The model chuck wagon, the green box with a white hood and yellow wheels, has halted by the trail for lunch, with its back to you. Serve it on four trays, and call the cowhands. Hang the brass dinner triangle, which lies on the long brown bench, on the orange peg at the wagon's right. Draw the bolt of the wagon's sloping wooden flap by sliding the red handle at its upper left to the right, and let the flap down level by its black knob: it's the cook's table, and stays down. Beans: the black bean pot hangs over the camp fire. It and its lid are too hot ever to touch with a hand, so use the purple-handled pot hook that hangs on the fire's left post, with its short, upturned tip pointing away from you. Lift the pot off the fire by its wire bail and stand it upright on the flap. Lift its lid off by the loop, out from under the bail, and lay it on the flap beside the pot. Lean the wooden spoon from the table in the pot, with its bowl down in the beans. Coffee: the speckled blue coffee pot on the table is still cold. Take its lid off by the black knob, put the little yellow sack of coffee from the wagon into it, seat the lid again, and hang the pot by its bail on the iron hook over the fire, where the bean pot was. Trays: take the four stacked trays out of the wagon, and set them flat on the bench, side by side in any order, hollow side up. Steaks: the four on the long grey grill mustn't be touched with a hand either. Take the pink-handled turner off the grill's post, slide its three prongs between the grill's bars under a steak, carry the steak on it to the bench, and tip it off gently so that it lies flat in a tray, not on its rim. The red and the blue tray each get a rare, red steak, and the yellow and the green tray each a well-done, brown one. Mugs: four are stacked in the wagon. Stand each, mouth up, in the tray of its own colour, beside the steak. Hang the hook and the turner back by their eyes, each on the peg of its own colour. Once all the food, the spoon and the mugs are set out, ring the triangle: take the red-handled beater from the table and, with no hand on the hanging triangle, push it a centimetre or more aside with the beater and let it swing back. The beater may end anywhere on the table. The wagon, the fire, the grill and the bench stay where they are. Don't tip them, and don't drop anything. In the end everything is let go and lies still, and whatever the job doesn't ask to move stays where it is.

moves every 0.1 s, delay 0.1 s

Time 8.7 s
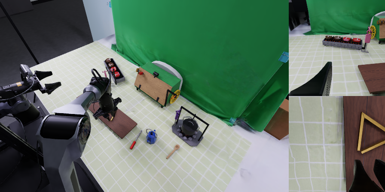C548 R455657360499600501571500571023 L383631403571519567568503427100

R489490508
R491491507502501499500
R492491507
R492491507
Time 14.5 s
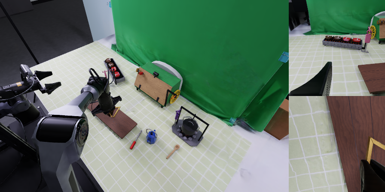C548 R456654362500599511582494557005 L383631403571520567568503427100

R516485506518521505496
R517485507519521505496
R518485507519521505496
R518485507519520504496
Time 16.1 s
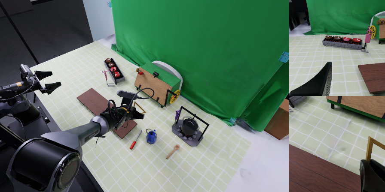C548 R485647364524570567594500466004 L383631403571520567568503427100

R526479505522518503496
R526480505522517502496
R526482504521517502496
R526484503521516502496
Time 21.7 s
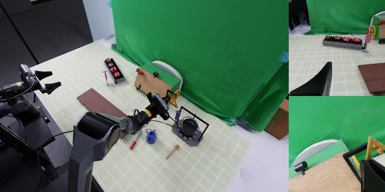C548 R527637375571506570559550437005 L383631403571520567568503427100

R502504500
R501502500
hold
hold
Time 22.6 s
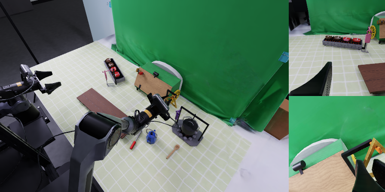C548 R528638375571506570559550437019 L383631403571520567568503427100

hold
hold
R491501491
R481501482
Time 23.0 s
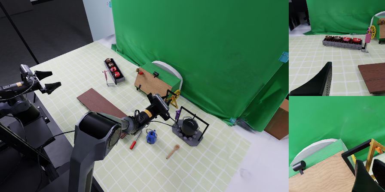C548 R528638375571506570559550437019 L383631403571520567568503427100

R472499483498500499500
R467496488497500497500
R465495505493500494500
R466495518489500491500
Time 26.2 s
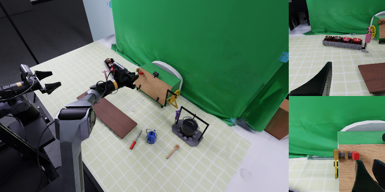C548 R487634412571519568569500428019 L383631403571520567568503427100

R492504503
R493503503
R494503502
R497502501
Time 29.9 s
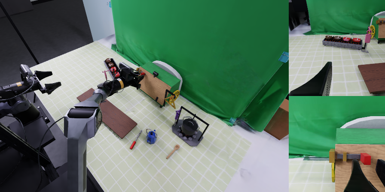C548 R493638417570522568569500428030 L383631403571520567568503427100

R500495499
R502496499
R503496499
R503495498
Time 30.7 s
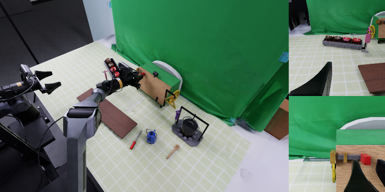C548 R493637417571521567568500427030 L383631403571520567568503427100

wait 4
R504500501
R508501503
R510502504
R511504504
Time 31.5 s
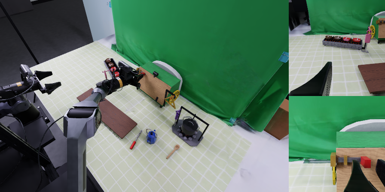C548 R493636418572520567568501427030 L383631403571520567568503427100

R512505503
R510504500
R509504497
R509503495
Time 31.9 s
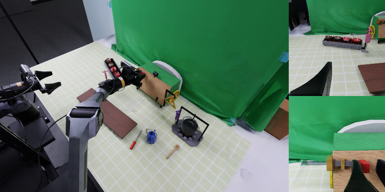C548 R496636418572520566568500426030 L383631403571520567568503427100

R507503496
R505500498
R503498499
R503498499
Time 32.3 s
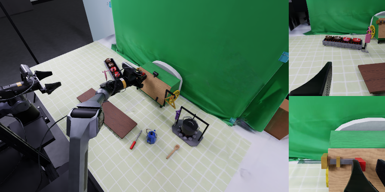C548 R497638417572521566568499426030 L383631403571520567568503427100

R503498499
R502499500
R502499500
R502499499
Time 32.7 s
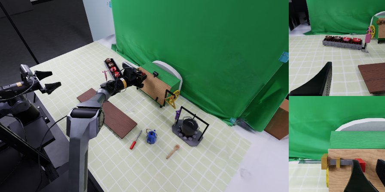C548 R497637417571521567568500427030 L383631403571520567568503427100

hold
hold
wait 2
R493498495
R486497491
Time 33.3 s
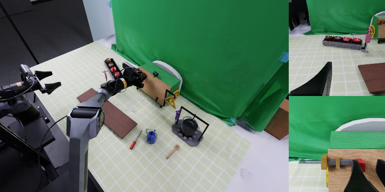C548 R497637417571521567569500427030 L383631403571520567568503427100

R479496488
R475495486
R490490483502500498511
R504488482502500497511
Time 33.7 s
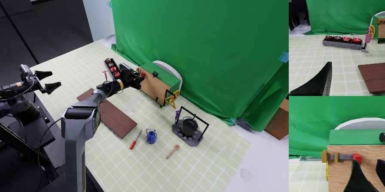C548 R493636412572521566568500427032 L383631403571520567568503427100

R512487483503500496505
R512491488502500497500
R511493490502500498512
R509494491501500498512
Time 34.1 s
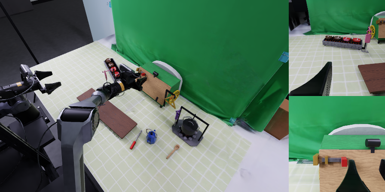C548 R497632407572518567568500427043 L383631403571520567568503427100

R508495492501500498506
R507495493
R505496494
R504497495501500499500
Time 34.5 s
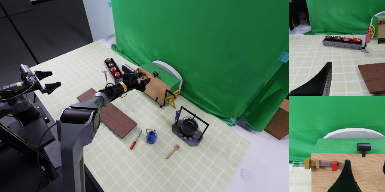C548 R500630404572516567568499427052 L383631403571520567568503427100

R503497496
R503498496
R503498496501500499500
R502499498
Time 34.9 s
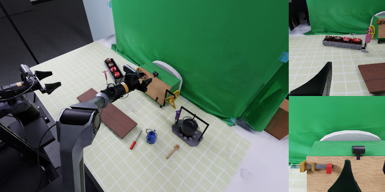C548 R502628403573515567568500427052 L383631403571520567568503427100

hold
hold
R498501500
R498501500
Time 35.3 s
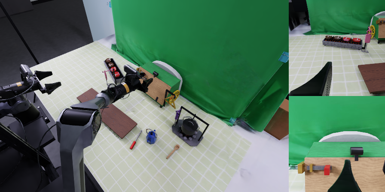C548 R503628402573514567568500427052 L383631403571520567568503427100

R498501500
R498500500
R498500501
R498500501
hold
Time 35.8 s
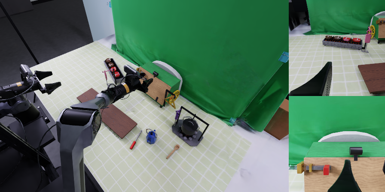C548 R503628402573514567568500426052 L383631403571520567568503427100

R507502510
R515504518
R514504517
R516508516
R516508515
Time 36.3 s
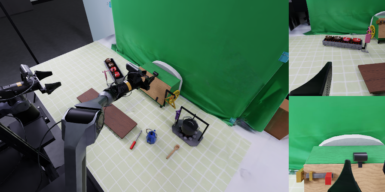C548 R506628406573512567568501426052 L383631403571520567568503427100

R514508514
R513508512
R511507510
R510506509
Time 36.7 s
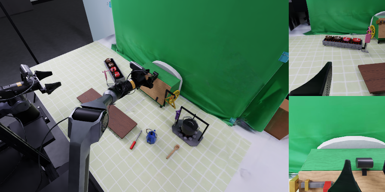C548 R509629410573512567568500427052 L383631403571520567568503427100

R508506507
R508506507
R508506507
R509506507
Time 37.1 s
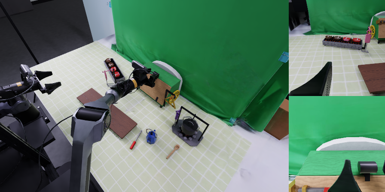C548 R511629413573512567568500427052 L383631403571520567568503427100

R508506506
R506506504
R504505502
R503505502
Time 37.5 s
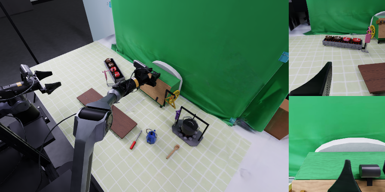C548 R513630414573512567568500427052 L383631403571520567568503427100

R503504502
R502504501499499501479
R501503500499499500479
R501501500500499500490
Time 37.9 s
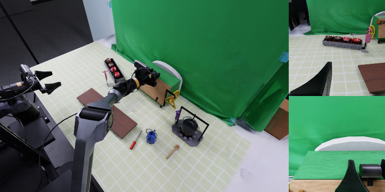C548 R514631414572514568568500427037 L383631403571520567568503427100

hold
hold
hold
R499501500500500500468
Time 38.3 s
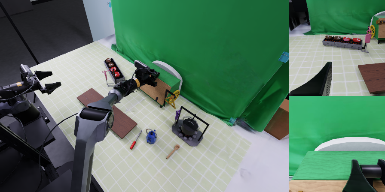C548 R514631414572514568569500427031 L383631403571520567568503427100

R499501500500500500468
R497501501500500500475
R497501501500500500475
R498501501500500500475
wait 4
R489496491
R479491482500500501490
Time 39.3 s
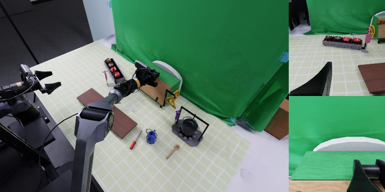C548 R514631414573513568568500427026 L383631403571520567568503427100

R470492474
R467495471499499501490
R466500470499499501490
R466504470498500502490
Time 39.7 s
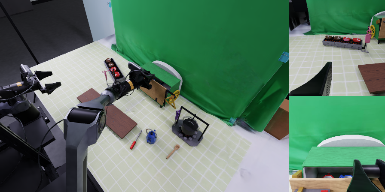C548 R506628406572514567568500427026 L383631403571520567568503427100

R467510471498500503490
R467514471498499503490
R468519472497499503490
R470523473497499504490
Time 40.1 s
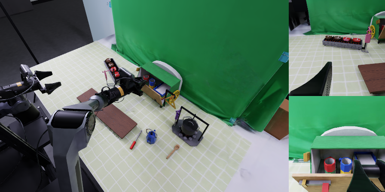C548 R495630396572516567568500427026 L383631403571520567568503427100

R472527476496499504490
R474531478496499505490
R477535481495499505490
R479538483495499506490
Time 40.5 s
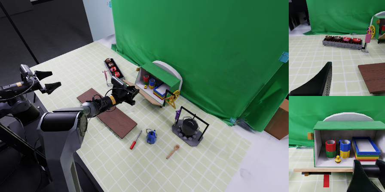C548 R487638388572521567568500427026 L383631403571520567568503427100

R483537486495499505490
R486536489495499505490
R490531493496499504490
R492526496497499504490
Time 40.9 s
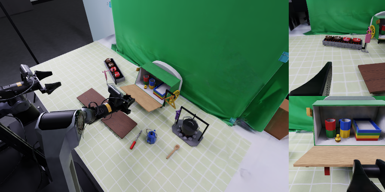C548 R482650383570529565568500427026 L383631403571520567568503427100

R495516498
R497513499498500502490
R497512499
R497512499498499502490
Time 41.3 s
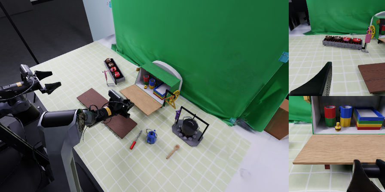C548 R480656382569533564568500427026 L383631403571520567568503427100

R498507500
R498506500
R499508500
R499510500499500501490
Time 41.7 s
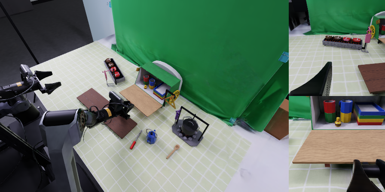C548 R480659382569535564568500427026 L383631403571520567568503427100

R499510500499500502490
R499509500
R499507500
R499504500
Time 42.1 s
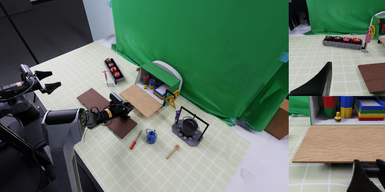C548 R480662382568536564568500427026 L383631403571520567568503427100

hold
R499502500
R499502500
R500502500
R499502500
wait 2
R500501500499500501519
R500501500499500501519
R500501500499500501515
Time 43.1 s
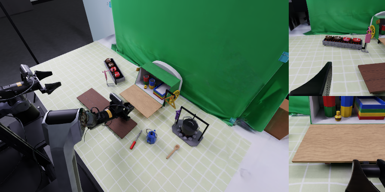C548 R480663382568537564568500427035 L383631403571520567568503427100

R501498499
R502496499
R502497500
R502497500
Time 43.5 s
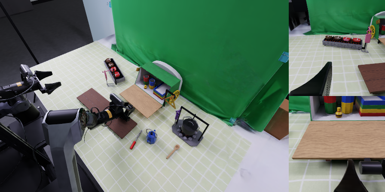C548 R480664382567538563569500427043 L383631403571520567568503427100

R496488491500500499505
R491479483500500500505
R510470487499500500520
R532466496499501501518
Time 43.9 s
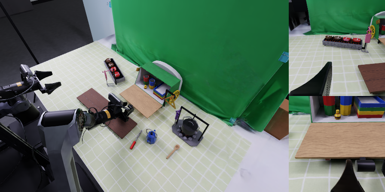C548 R478660379567539563569501427052 L383631403571520567568503427100

R544471503498501501525
R546476506498500500517
R538479509499499499508
R535483515499498499506
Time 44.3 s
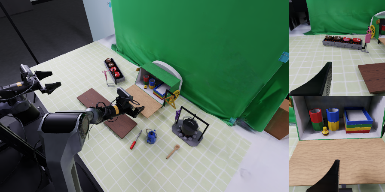C548 R491651379568541561566501425081 L383631403571520567568503427100

R534487519499497499506
R533490520499497499500
R527498519498498499500
R521504517498498499500
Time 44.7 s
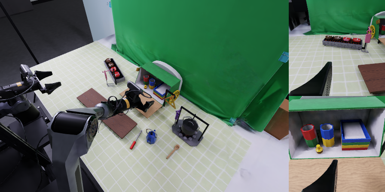C548 R502647385567540562567502426086 L383631403571520567568503427100

R516506515
R513506512
R511504510
R510502509
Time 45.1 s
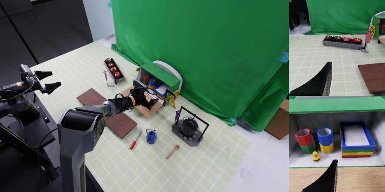C548 R507648389567541562567502426086 L383631403571520567568503427100

R509502508
R509502507
R509502506
R508502506
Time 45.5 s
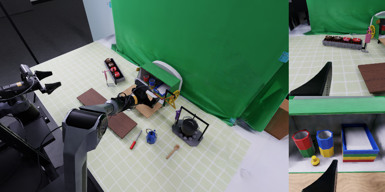C548 R509649392567541562568501427086 L383631403571520567568503427100

R506502504
R504502502
R503501501
R503501501
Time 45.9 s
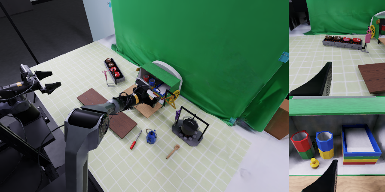C548 R510649393567541563568501427086 L383631403571520567568503427100

R503501501
R503501500
R503501500
hold
hold
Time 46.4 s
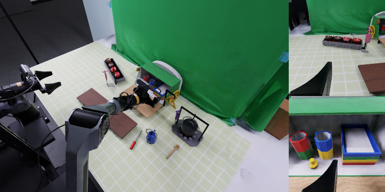C548 R511650393567541562568501427086 L383631403571520567568503427100

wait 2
R507502507
R514505512
R513505511
R512504509
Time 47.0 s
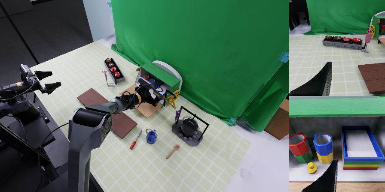C548 R514650395566541563568500427086 L383631403571520567568503427100

R510502509
R507501507
R507501506
R507501506
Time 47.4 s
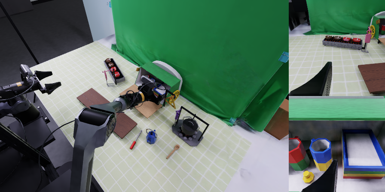C548 R517651399566540563569500428086 L383631403571520567568503427100

R507501506
R505501503
R503501500
R501501499
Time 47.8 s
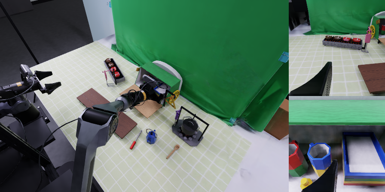C548 R519651400566540563569499428086 L383631403571520567568503427100

hold
R500501499500501500488
R500501500500501500488
R500501500500501500494
